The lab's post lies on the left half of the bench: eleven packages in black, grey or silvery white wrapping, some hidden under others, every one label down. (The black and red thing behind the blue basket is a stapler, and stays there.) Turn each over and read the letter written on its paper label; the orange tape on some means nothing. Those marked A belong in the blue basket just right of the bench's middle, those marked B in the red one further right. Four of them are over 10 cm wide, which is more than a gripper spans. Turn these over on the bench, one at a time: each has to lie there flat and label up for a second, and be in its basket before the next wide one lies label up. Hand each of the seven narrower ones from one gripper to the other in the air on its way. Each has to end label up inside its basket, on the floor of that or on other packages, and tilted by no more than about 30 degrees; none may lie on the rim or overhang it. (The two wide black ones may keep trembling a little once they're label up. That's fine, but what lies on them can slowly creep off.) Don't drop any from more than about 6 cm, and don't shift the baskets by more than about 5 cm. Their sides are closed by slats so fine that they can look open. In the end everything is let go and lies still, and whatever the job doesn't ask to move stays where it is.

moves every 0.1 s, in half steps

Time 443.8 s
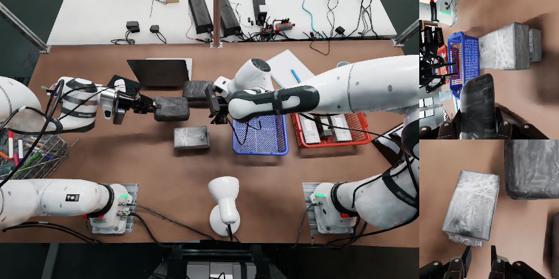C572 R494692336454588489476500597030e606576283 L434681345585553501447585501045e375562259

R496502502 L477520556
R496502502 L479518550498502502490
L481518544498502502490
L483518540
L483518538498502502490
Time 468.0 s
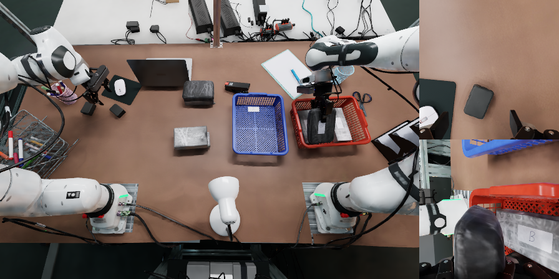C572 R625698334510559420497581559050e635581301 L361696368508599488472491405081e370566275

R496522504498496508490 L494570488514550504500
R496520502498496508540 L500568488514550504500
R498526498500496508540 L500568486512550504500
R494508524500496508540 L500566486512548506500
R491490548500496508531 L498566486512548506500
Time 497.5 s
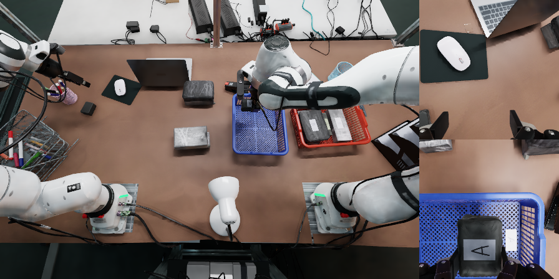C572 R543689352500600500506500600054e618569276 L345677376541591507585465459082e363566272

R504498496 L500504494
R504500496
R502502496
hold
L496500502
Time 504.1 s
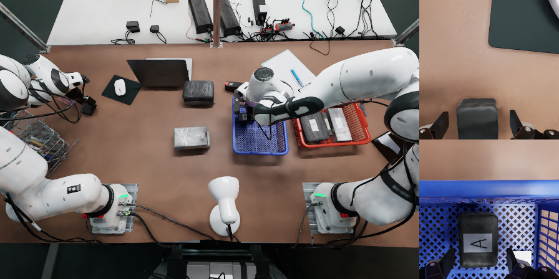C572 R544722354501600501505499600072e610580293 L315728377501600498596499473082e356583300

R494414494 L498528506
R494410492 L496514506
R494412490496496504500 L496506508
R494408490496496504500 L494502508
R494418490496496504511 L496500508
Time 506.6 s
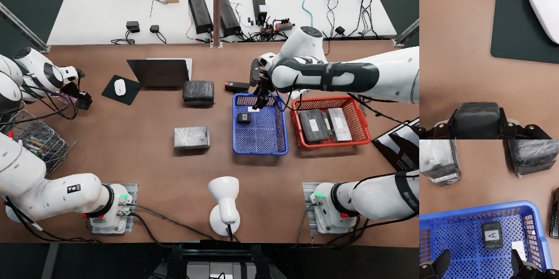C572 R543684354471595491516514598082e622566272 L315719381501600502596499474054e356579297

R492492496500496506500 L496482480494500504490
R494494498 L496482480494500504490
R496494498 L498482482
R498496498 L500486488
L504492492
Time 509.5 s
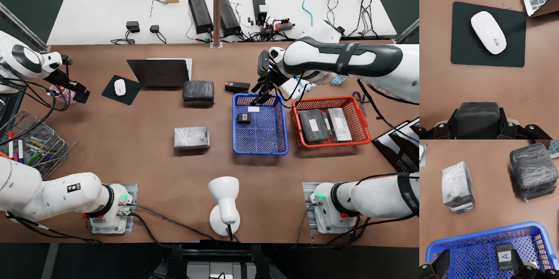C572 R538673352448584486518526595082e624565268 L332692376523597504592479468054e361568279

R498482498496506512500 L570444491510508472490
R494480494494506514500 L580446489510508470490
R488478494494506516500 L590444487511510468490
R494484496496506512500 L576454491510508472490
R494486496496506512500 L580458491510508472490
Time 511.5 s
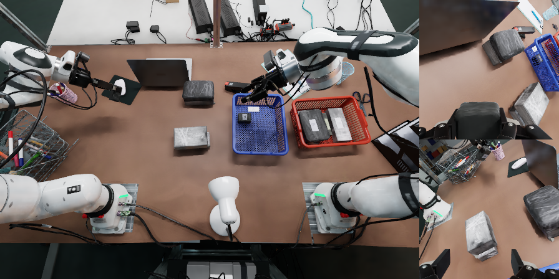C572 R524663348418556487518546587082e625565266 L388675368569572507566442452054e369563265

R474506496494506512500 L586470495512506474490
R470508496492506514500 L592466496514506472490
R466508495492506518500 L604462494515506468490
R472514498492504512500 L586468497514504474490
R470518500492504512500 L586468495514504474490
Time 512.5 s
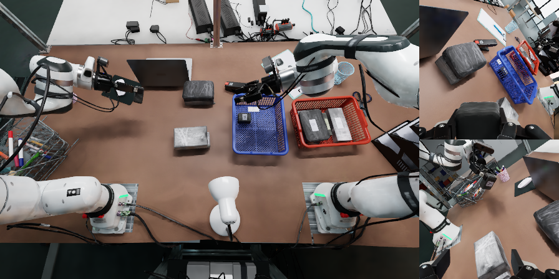C572 R516660347408538491514555582082e624565269 L417670363585552505546431444054e372563264

R460520503490506518500 L598462498515504468490
R466524503492504514500 L580468501512502474490
R466526503490504512500 L582470503512502474490
R464526505490504514500 L586470505514502470490
R458524505490506516500 L598468504515502468490
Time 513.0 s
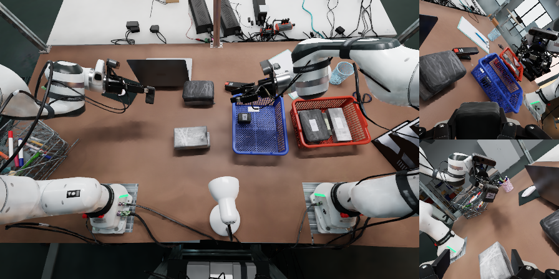C572 R511660347404528493512559580082e623567273 L432666360591540504534428440054e373563264

R464526505492504512500 L580476507512502472490
R464528505490504512500 L582478507512502472490
R460526507490504514500 L586476509512502470490
R456526509490506518500 L596474510513502466490
R462526509492504514500 L578478511510500472490
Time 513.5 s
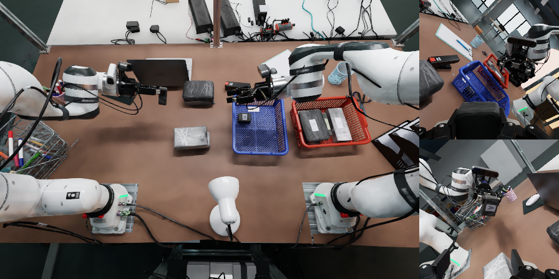C572 R507660347402518496508563577082e622568277 L447664356596528501522426436054e375564267

R460530509490504514500 L582480513510500472490
R458528511490504514500 L586476515512500470490
R454528511490504516500 L598472518513500466490
R460528509490504512500 L580476521510500472490
R458530509490504514500 L584476525510500472490
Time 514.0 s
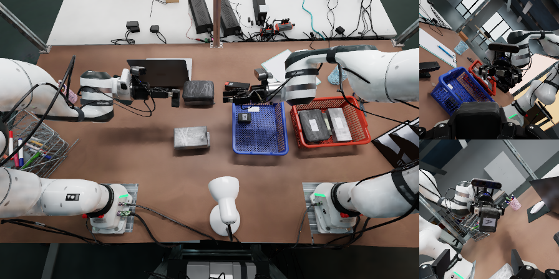C572 R503661348400508499505567574082e621571282 L461662353599516498511426434054e377565272

R456530509490504514500 L590474529512500470490
R454530509490504516500 L598472530513498466490
R460532507490504512500 L583478531510498470490
R462534507492502508500 L577484533508496478490
R464534505494500504500 L565486537508494484490
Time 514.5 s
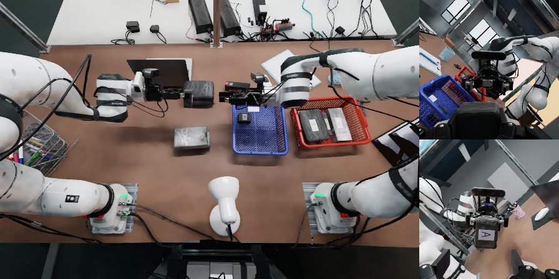C572 R499662349400500502501569572082e620573287 L474661351600505495501427432054e380568279

R464530505 L561482539508494486490
R466528503 L555484539508492488490
R468528503 L549486539506492490490
R472530504 L543490539506490492490
R474532504 L539490539506490492490
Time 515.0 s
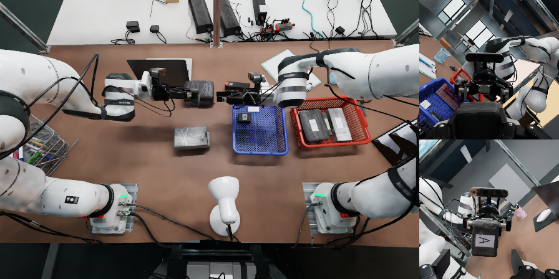C572 R497661349400498502500569572082e619574289 L481660351600503494499427432054e381569281

R474532504 L537490537506490492490
R474534502 L537490537506490492490
R474534502 L537490537506490492490
R474534502 L531492539506490492490
R476534504496500496500 L525492538506490492490
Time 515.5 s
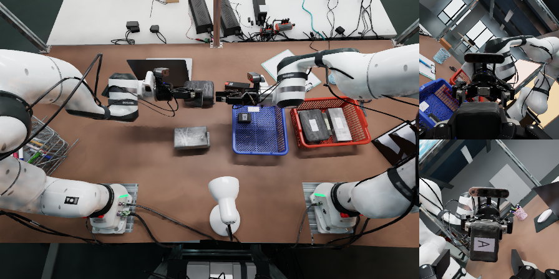C572 R496661349400498502500569572082e618575289 L484660351600503495499427432054e382569281

R478534504496500496500 L521492538506490492490
R480534504496500496500 L519490538506490492490
R480536502496500496500 L519490538506490492490
R480536502496500496500 L519490536506490492490
R482532502 L516494530506494494490
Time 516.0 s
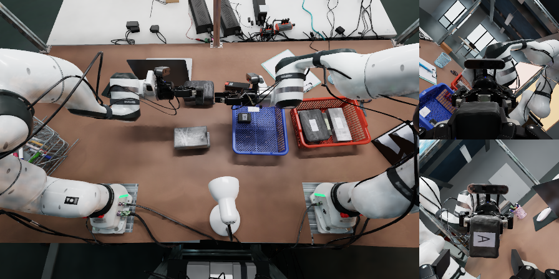C572 R494663349400499502500570571082e618576291 L486659354600501497499428430054e382570282

R486522504 L512498520504496496490
R494512506 L506500512
R500502506 L502498506
R504496504
R506494500 L498496498
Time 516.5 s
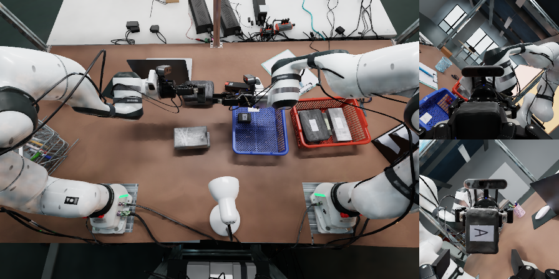C572 R492666350400499502501571571082e617578293 L487659357600500499499429430054e383571285

R506494498 L496496496
R504496496 L496496496
R504494494 L496496496
R504494494 L496496496
R504494494 L496498496
R504494494 L496498496
R504494494 L496498496
R504496494 L496498496
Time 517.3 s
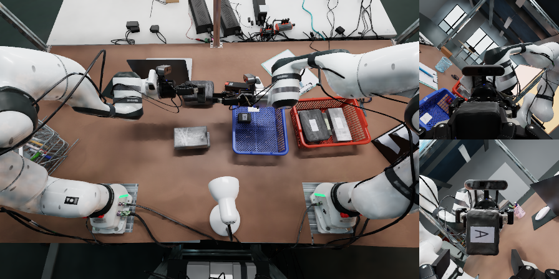C572 R492665350400499502501570571082e617578293 L487659357600500499499429429054e383571285

R504500494 L496498496
R506502496 L496498496
R504502496 L496500496
L496502496
L498502496
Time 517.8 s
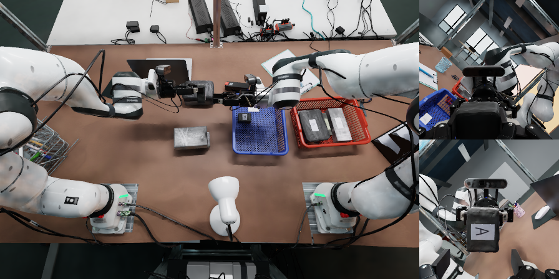C572 R493666349400500502501570571082e617577292 L487658357600500499499429429054e383571284

L498502496
hold
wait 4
R484498500
R470498500
R458498499
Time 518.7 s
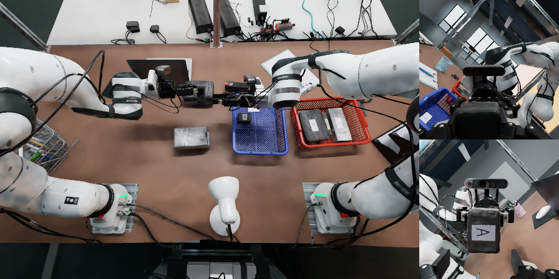C572 R492665348400500501501570571082e616577292 L487659356600500499499429429054e383570284

R450498503
R454502507
R458506511
R462510515
R464512517
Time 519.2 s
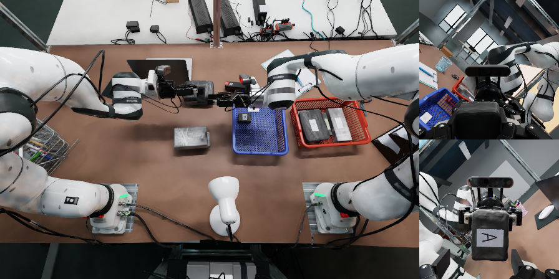C572 R487663347400500501501570572082e614577291 L487659356600500499499429429054e383570284

R462514517
R462516517
R466516517
R468518517
R470516518
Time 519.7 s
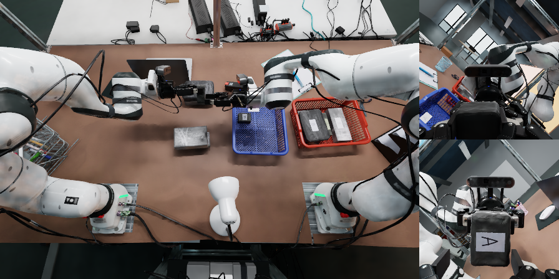C572 R484663347400501501501570572082e613578292 L487659356600500499499429429054e383570284

R474516518
R476516516
R478516516
R480516516
R482516514
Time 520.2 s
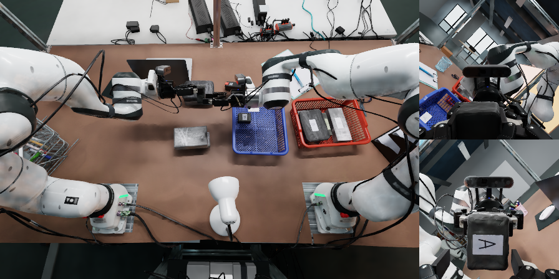C572 R482664348400500501501570571082e613579293 L487659356600500499499429430054e383570284

R488514512
R494508508
R500502504
R504498500
R506494498
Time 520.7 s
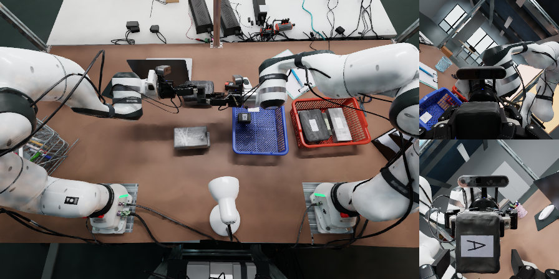C572 R480666350400499501501571570082e612582296 L487659356600500499499429430054e383570284

R506494498
R506494498
R506496498
R506496498
R506498496
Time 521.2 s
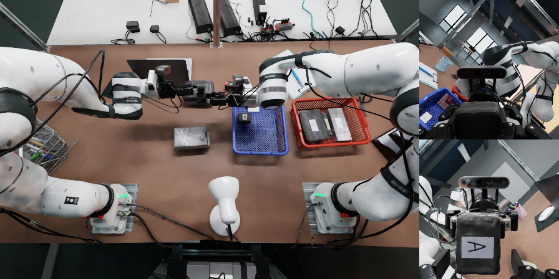C572 R481666350400499502501571571082e612582296 L487659356600500499499429430054e383570284

R504498494
R504498494
R504498494
R504498494
R504498496498500498460
R504498496498500498460
R502498498498500498460
R502498500498500500460
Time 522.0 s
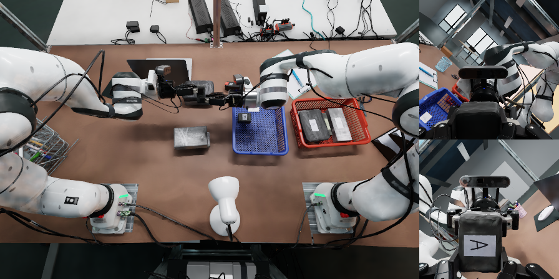C572 R481665349400500502501570571054e612581295 L487659356600500499499429429054e383570284

R500500500498500500460
R500500500498500500460
R500500500498500500460
hold
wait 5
L500500502500500500528
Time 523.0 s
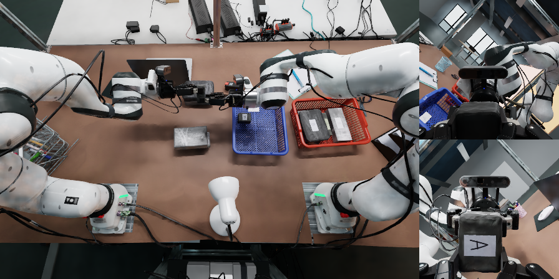C572 R481665349400500502501571571054e612581295 L487659356600500499499429430054e383570284

L500500502500500500528
L500500502500500500528
L500500500500500500521
L500500500500500500507
hold
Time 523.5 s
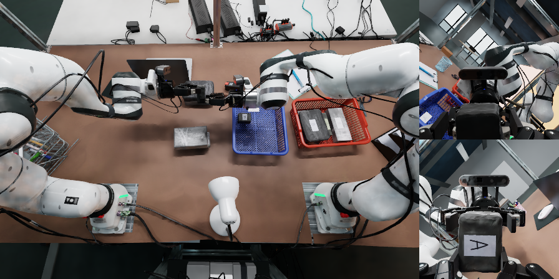C572 R481666349400500502501571570054e612580295 L487659356600500499499429430082e383570284

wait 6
R522500502 L478500500
R544500501 L458500499
R570502499506494488490 L428500499
R590502493510488474490 L406500492
R578498485510484474490 L418500485
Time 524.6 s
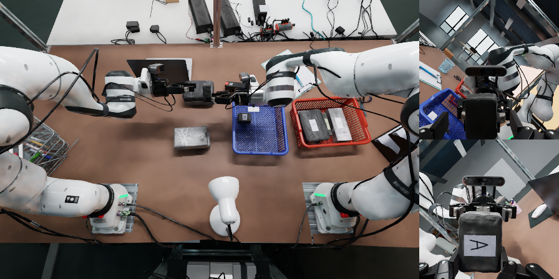C572 R489666351400506501505569572054e615578293 L478659359600500500500429429082e380570284

R572494483510484472490 L422512491
R566498479510484470490 L428526499
R568508479509484468490 L424536507
R554510483506486474490 L440534507
R558510487506486474490 L438542513490504504500
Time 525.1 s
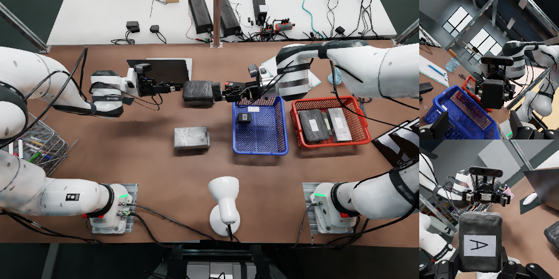C572 R499665351402521496510563577054e619572284 L465661361600501501501429429082e377570284

R560514489508486472490 L438548517482504510500
R568516491509484468490 L432552525476506514500
R556512491506488474490 L446540525480504512500
R558510493506488474490 L445544531478504514507
R560514491506486472490 L443552533476504516507
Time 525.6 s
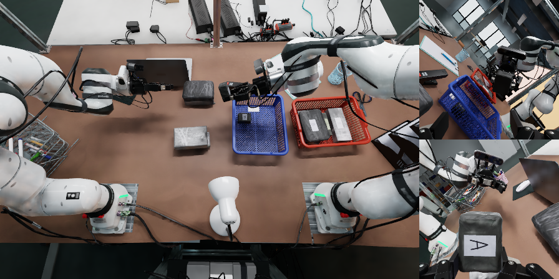C572 R510666351407537491515556581054e621569279 L452668366600510500507421439085e374571287

R568516493509484468490 L437560537472502520507
R556512495506488474490 L449552531478502516500
R558512497506488474490 L459560539478500516500
R562516495508486470490 L467570545476500518500
R570518497509486466490 L469582555472500522500
